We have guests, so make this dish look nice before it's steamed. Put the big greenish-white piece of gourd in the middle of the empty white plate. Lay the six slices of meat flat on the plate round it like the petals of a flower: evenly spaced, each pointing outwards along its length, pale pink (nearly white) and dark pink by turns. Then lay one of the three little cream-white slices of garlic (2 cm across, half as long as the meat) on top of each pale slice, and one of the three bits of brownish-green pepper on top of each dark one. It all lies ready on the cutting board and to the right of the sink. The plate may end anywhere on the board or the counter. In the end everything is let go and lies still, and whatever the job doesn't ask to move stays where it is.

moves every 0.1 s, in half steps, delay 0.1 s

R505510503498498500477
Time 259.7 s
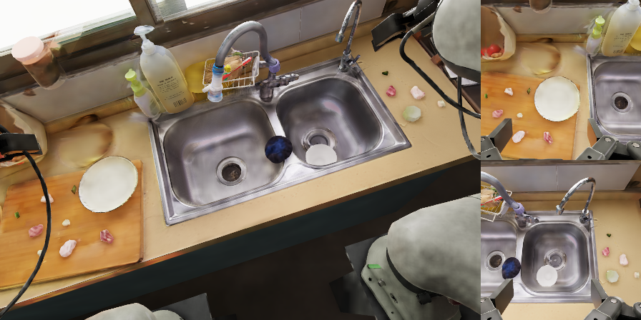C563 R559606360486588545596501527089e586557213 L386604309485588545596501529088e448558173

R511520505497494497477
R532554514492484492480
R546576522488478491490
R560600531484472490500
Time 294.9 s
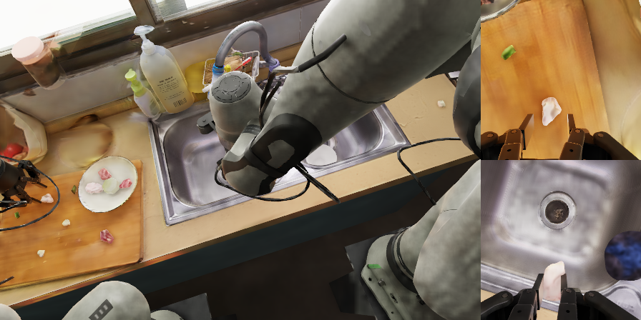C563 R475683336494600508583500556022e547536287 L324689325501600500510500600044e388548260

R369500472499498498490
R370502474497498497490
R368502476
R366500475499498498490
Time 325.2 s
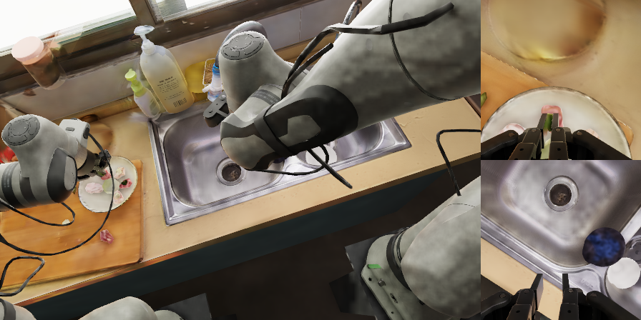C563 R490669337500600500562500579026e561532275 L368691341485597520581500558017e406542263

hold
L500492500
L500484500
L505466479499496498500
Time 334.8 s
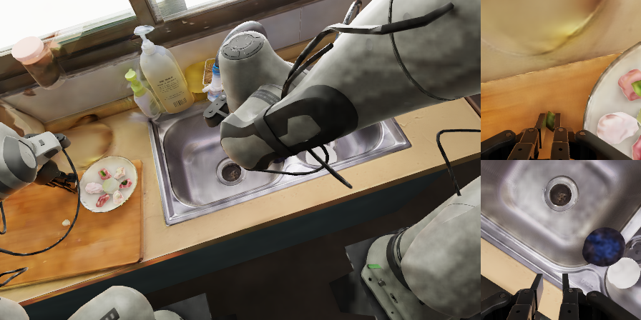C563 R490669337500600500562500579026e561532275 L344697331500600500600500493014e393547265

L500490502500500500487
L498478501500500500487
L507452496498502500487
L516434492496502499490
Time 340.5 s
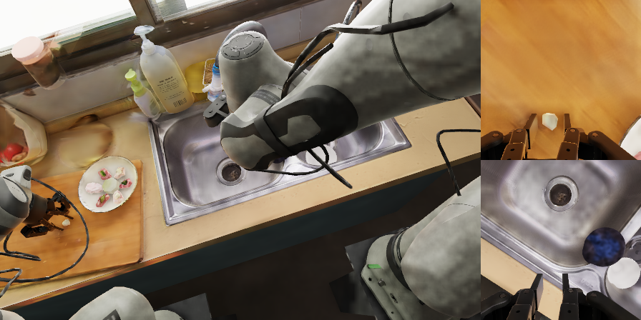C563 R490669337500600500562500579026e561532275 L345696305500600500557500582035e399541256

L498502501500500500465
L498500500500500500465
L500498500500500500467
L500500500500500500477
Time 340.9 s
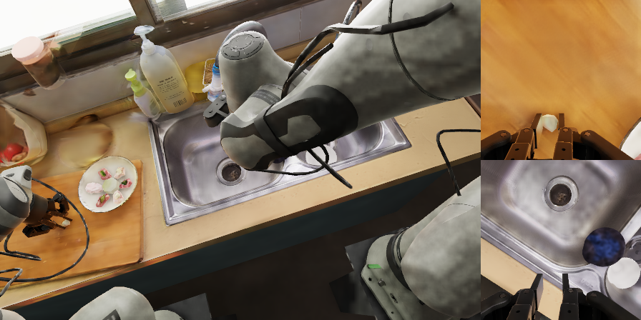C563 R490669337500600500562500579026e561532275 L345697305500600500557500582020e398541257

L500490500500500500483
L501480502500500500483
L513456515499496504483
L526438529498492510490
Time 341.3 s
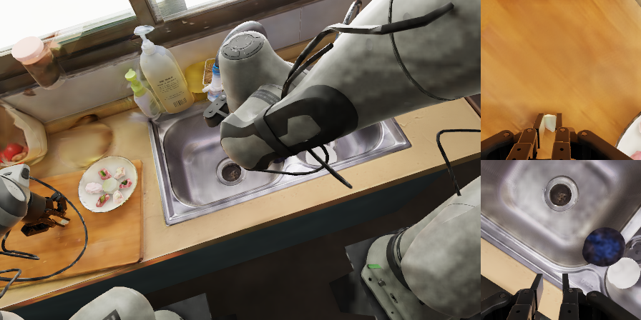C563 R490669337500600500562500579026e561532275 L344694306499600500557500582017e400540255

L547444553498486518490
L556460565498480524490
L562486575497480528490
L560496576499480529490
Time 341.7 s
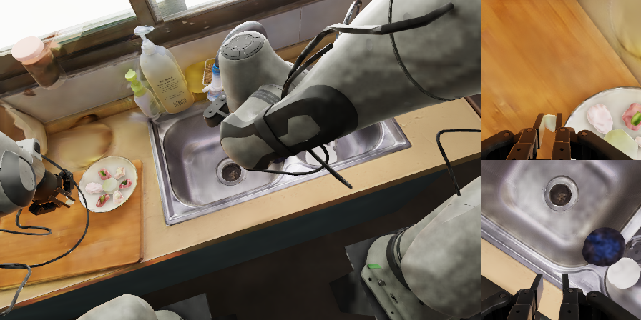C563 R490669337500600500562500579026e561532275 L355684318486599499547507588017e409536252

L542502562501482523490
L529504548500488518490
L509502521500494510490
L502500507501498506490
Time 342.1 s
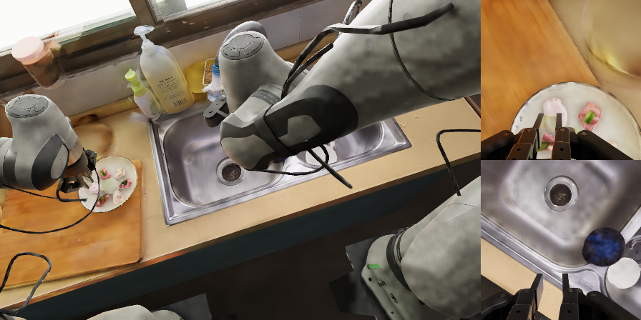C563 R490669337500600500562500579026e561532275 L364684330472596497536513592017e412537257

L497500497
hold
hold
hold
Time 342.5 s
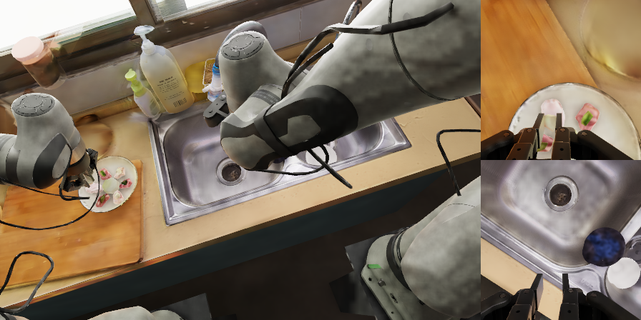C563 R490669337500600500562500579026e561532275 L364684330471596497535514593017e412538258

L498506500
L494510499
L494522499
L496528501
L497526503
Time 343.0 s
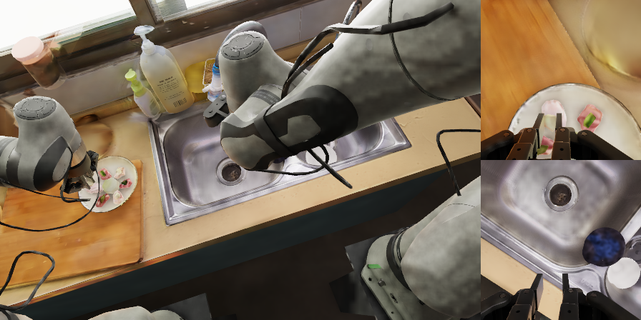C563 R490669337500600500562500579026e561532275 L363687330471596497535514593017e412538259

L497520503
L498512501
L498508501
L497504503500498500514
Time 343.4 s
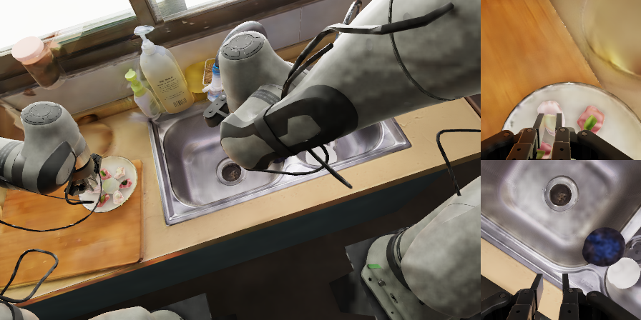C563 R490669337500600500562500579026e561532275 L363690330471596497535514593017e410540262

L497502503500498500510
L500502502498500500510
hold
L504486501499500498500
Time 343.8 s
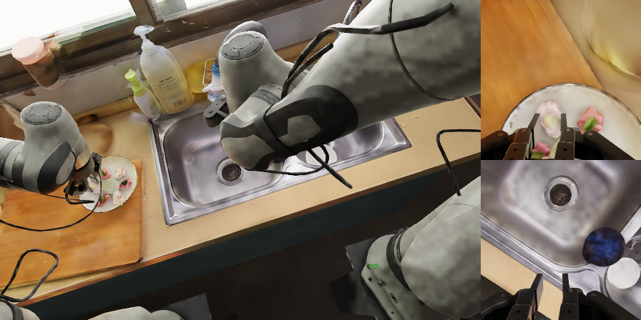C563 R490669337500600500562500579026e561532275 L363690330471596497534514593027e411539261

L508470500
L541428494501500486500
L571398487502500474500
L596396478503502464522
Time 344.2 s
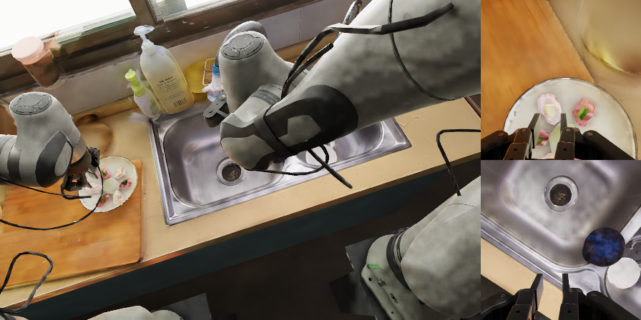C563 R490669337500600500562500579026e561532275 L368681330477597498535511593027e414537255

L600416479503502464522
L575464489503500472520
L545488494502500484511
L513504497501500494500
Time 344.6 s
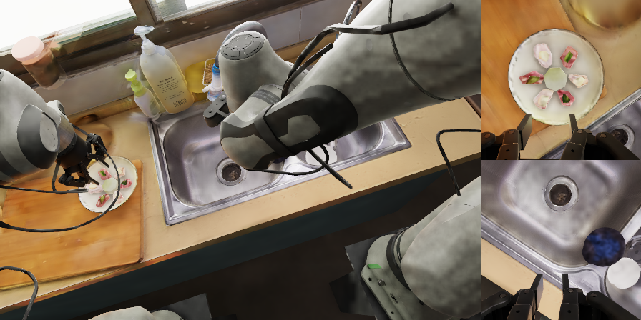C563 R490669337500600500562500579026e561532275 L385666327498600500536501593049e422532238

L507502498
L500498500
hold
hold
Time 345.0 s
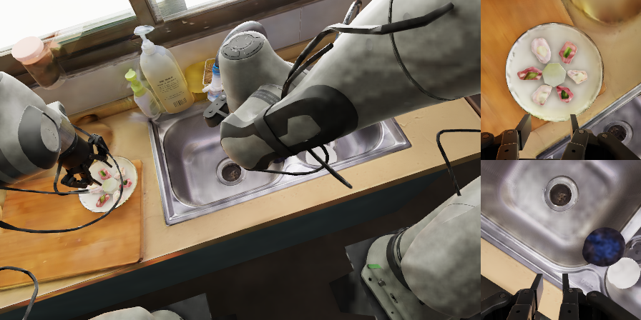C563 R490669337500600500562500579026e561532275 L386667327500600500536500593050e422532238

hold
hold
hold
hold
